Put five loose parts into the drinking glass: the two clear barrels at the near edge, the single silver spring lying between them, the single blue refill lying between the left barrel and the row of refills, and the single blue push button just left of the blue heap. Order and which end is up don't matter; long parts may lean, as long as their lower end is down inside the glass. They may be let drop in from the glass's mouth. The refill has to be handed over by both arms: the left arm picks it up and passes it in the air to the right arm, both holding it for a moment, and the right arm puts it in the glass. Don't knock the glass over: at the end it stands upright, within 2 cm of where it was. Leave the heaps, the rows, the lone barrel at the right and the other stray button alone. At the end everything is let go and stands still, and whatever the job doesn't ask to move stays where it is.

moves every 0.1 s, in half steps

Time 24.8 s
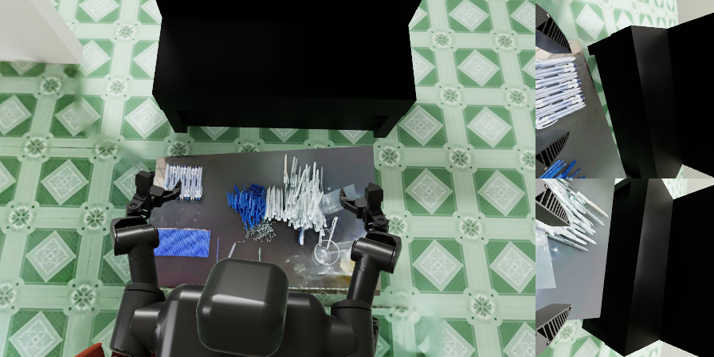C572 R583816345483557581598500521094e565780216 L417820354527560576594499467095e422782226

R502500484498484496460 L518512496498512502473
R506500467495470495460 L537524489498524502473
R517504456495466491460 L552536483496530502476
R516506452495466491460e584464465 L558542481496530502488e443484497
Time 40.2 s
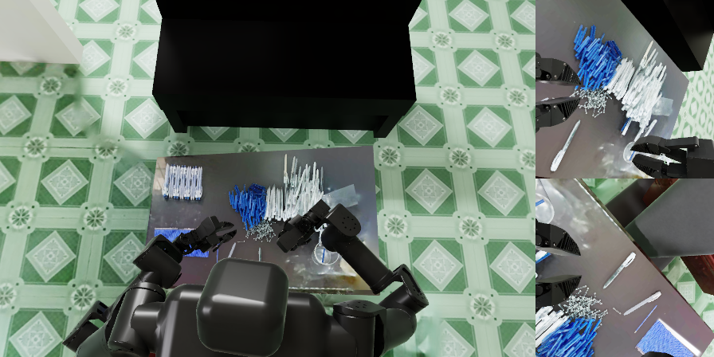C572 R522828292468591475431496573026e596765240 L476825304562571533549498413016e392767216

R435534494502486498500e467512540 L424508518499482504500
R439536495503486496500 L423508516500482502500
R435536494503486496500 L425508515500482502500
R435536494502486498500 L423510514498480502500
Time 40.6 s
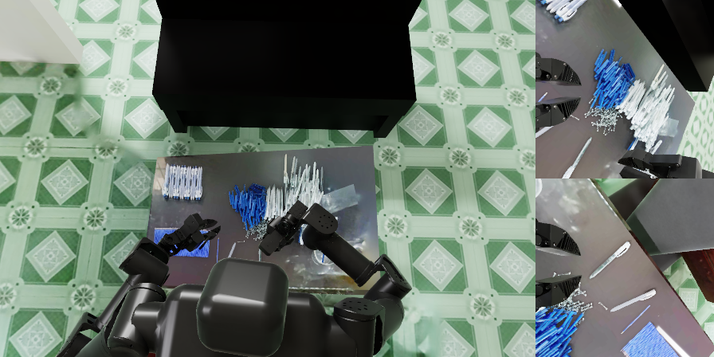C572 R507836291473593475424496565026e586769248 L460826308556572541561499420016e391763209

R437534494502486498500 L426508517498480502500
R439536495501488496500e454506538 L423508516500482502500
R437536496501486496500e451504540 L424508518500482502500
R439536497503486496500 L423510514498482502500e513498476
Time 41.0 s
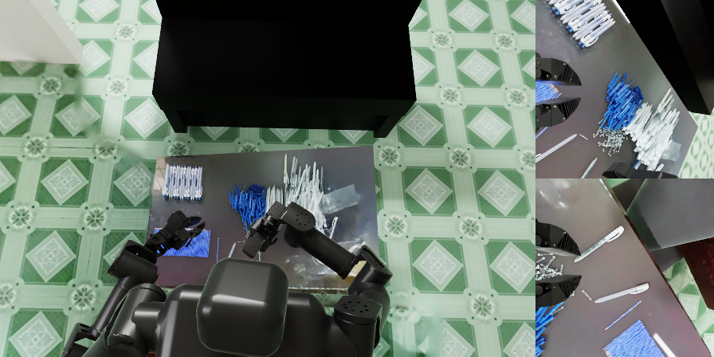C572 R495842292478594474418497557026e575771255 L446828311549573547570499429016e391762204

R437538496504486498500 L425508515498482502500
R439538493502486498500 L433506514500480502500
R445534495501488496500 L445506511500482502500
R465524496501492496500 L466506504498488500500
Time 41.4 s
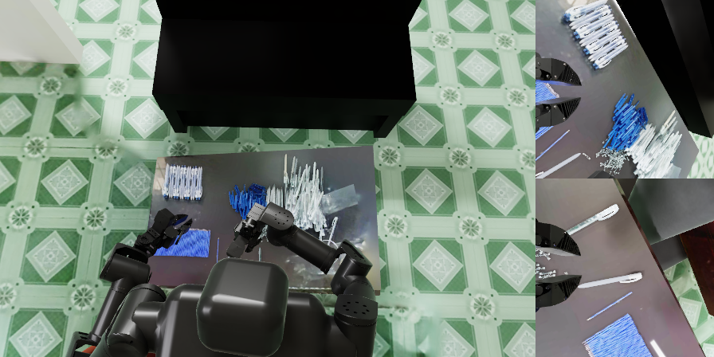C572 R483848291483595475413498550026e564772260 L434829314543574552578500437016e394762201

R473520495502492498500e475490525 L472504503498490500500
R475522497502490498500e475488527 L476502505500488500500
R475518497502490498500 L476502505500488502500
R485514496 L486502500500494502500
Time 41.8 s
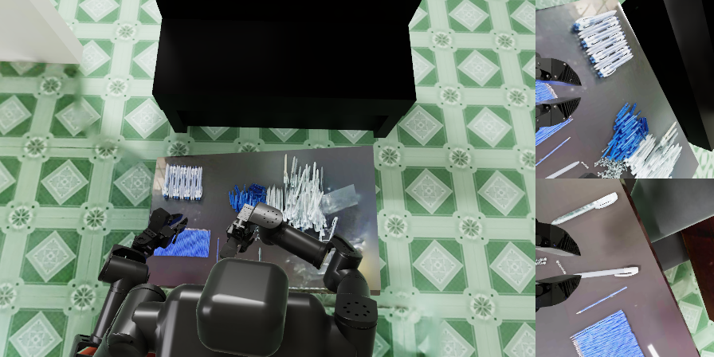C572 R478850291485596475411498545026e558770264 L431829314539574555582500443016e396763200

R490512497500496498500 L488500501500494500500
R488512498502494498500 L488502501500490500500
R485512496502492498500 L488502501500490500500
R489512495502492498500e486488518 L492500503500492500500
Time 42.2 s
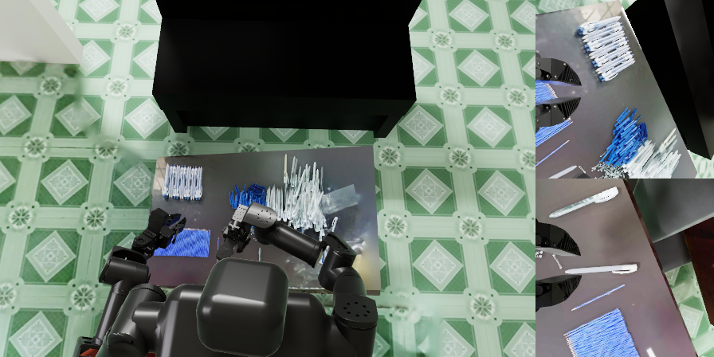C572 R475852291487596475409499542026e555770265 L429829315536574557585500447016e398764199

R490512497502492498500e487486522 L492500501
R492512499502490498500 L496498502
R494510497502492498500 L496498500
R500508498
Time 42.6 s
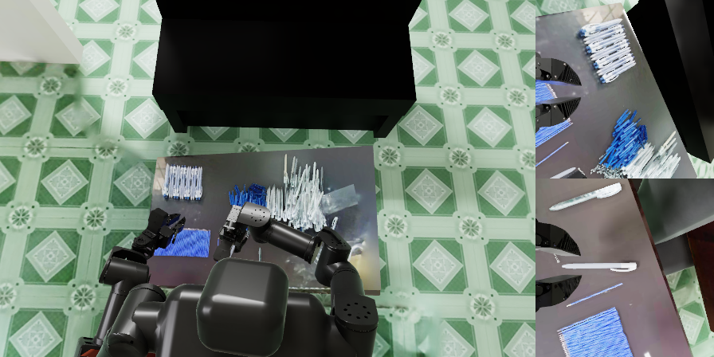C572 R473853291490597476407500537026e551768269 L428829315535574557586500448016e398764199

R502506498
R504506498
R501504496
R501504496
R502504498
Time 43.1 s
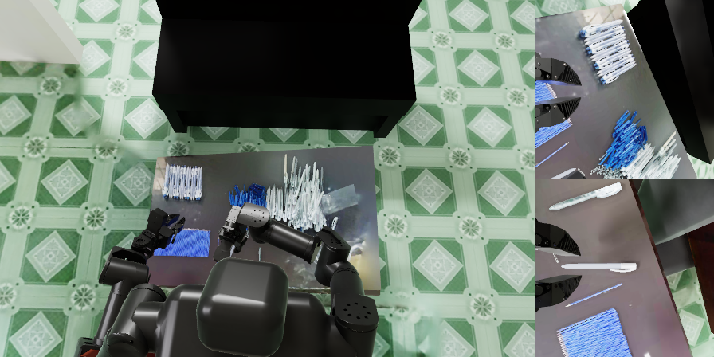C572 R473853291491597476407500536026e551768269 L428829315535574557586500449016e399764198

hold
hold
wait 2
R497514488
R491530477
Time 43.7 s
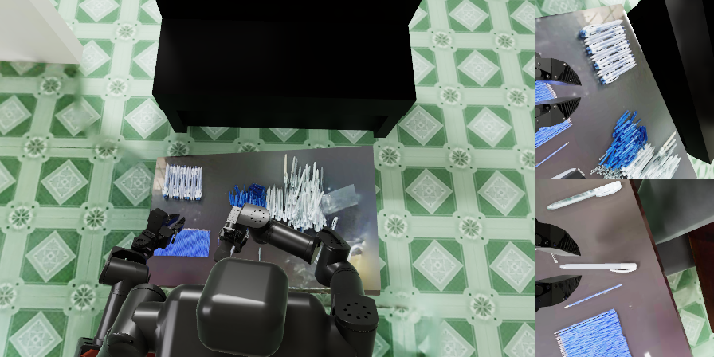C572 R472855290490597476407500536026e551768268 L428829315535574557586500449016e399764198

R488538471
R489536473
R494530487
R497526492
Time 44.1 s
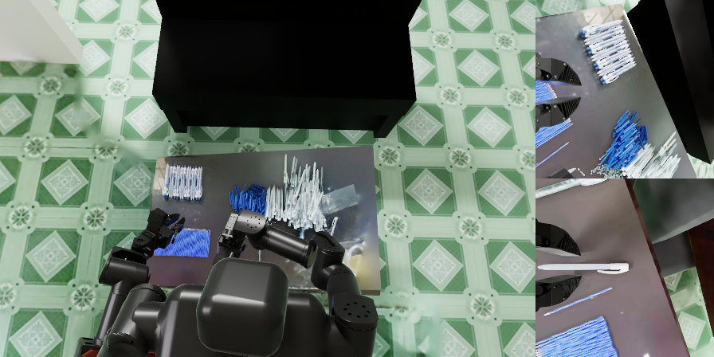C572 R471862286490597476407500537026e548770266 L428829315535574557586500449016e399764198

R498514498500500500473
R500504498500498500473
R498500498500498500482
R498500498500500500492
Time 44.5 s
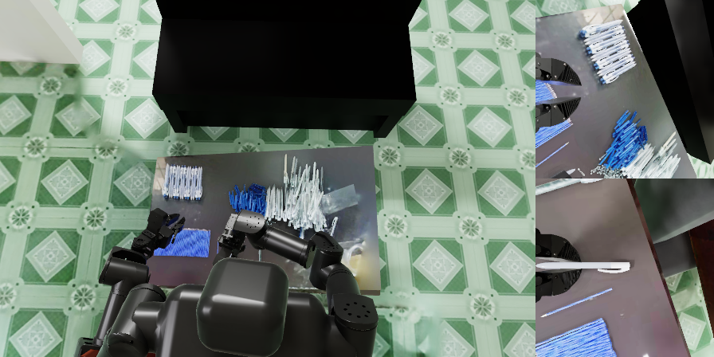C572 R471863286490597476407500536008e547769267 L428829315535574557586500449016e399764198

R498502498500500500492
R498500498500500500492
R498488498
R500476498
R498456500
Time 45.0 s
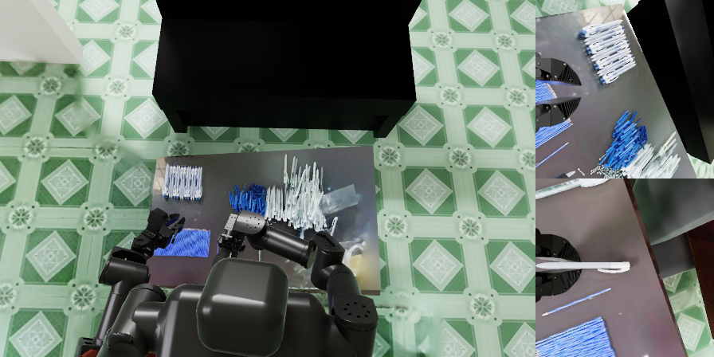C572 R471860286491597476407501536008e548769267 L428829315535574557586500449016e399764198

R498444502e526490513
R494462503e518490514
R499486504
hold
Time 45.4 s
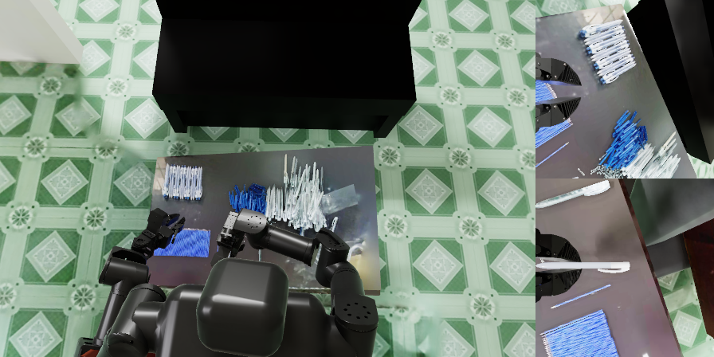C572 R471855286491597476407500536008e551768268 L428829315535574557586500449016e399764198

hold
hold
R516488500495510509492
R532480500490520519492
R551474502491524521492
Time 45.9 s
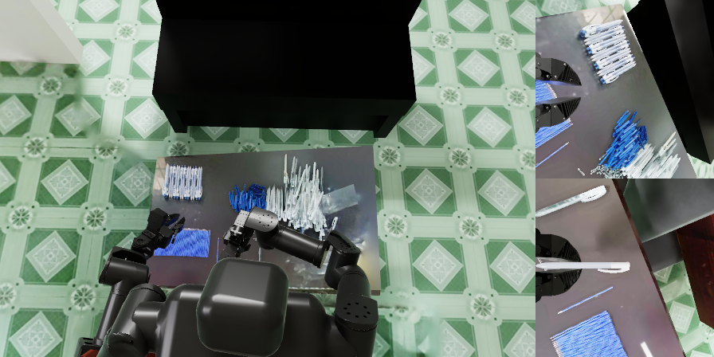C572 R475852286481594473410494544008e561769265 L428829315535574557586500449016e399764198

R552464500491524523492
R552460498489524526492
R559462501489524524492
R558464499491524523492
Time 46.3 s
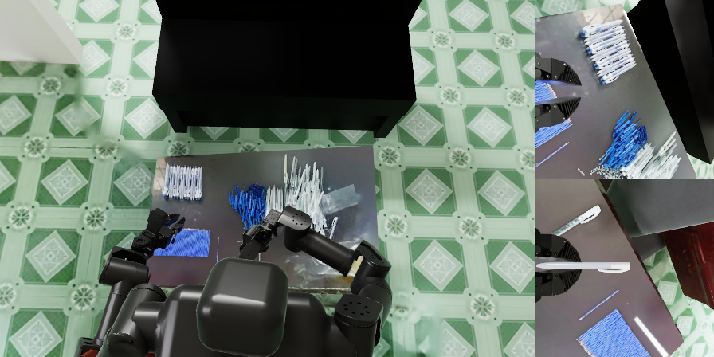C572 R487845285460587471421484560008e579768257 L428829315535574557586500449016e399764198

R557464501491524523492
R558464499489522522492
R559462501491522521492
R559464501491524523492
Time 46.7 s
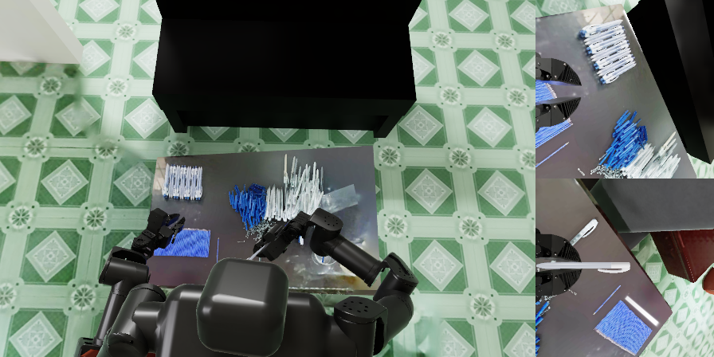C572 R498837285442577473436477573008e594763248 L428829315535574557586500449016e399764198

R558466499491524523492
R561466501491524521492
R561464501491522521492
R561466501491522521492
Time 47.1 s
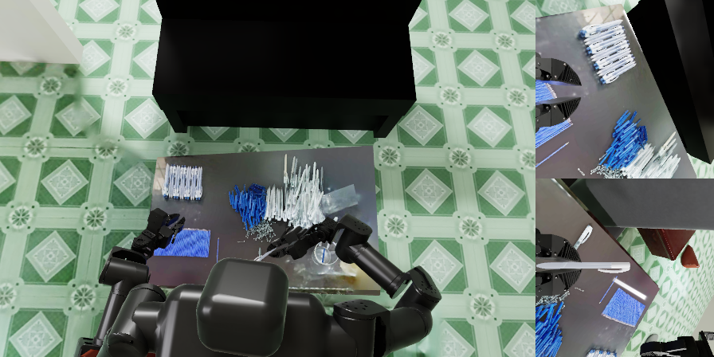C572 R509829285426564479453473584008e604757240 L428829315535574557586500449016e399764198

R563470500489524522492
R564470500489524522492
R564470500489524522492
R564470500491524521492
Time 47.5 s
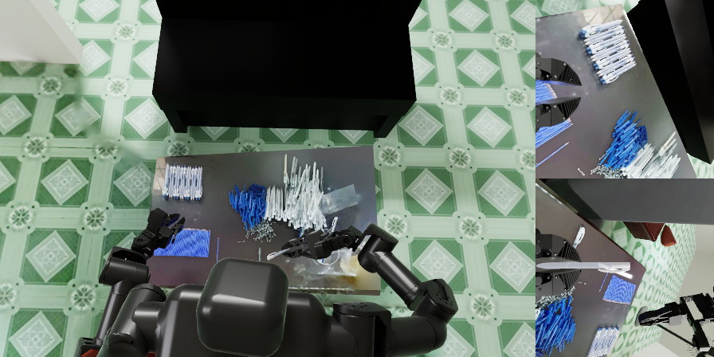C572 R520823285415550487470474592008e610751234 L428829315535574557586500449016e399764198

R564470500490524519492
R564472500488524520492
R564472500489524522492e508490469
R566480498489524522492e502498469
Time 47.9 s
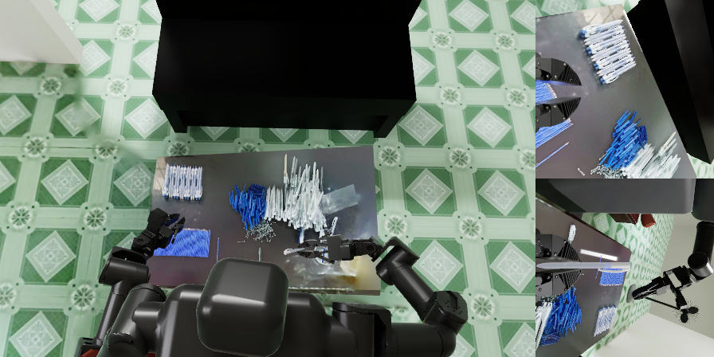C572 R532816285406535499490478597008e614747228 L428829315535574557586500449016e399764198

R570484497489524522492
R572492497490522519492
R572498497490522519492
R568502500489524522492
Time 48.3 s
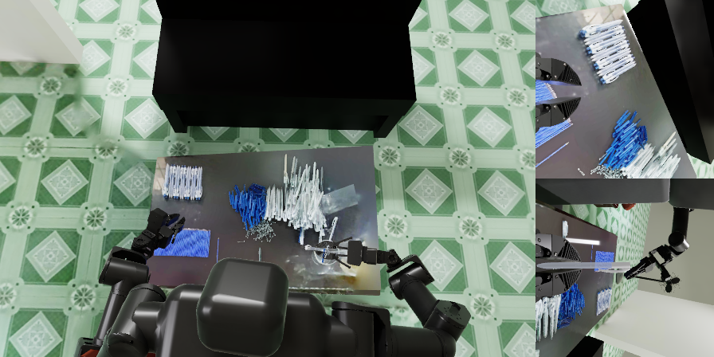C572 R548812286403518515512486598008e613749223 L428829315535574557586500449016e399764198

R562506496488522520492
R540508495493514511492
R524520497494514513492
R518526500492516517492
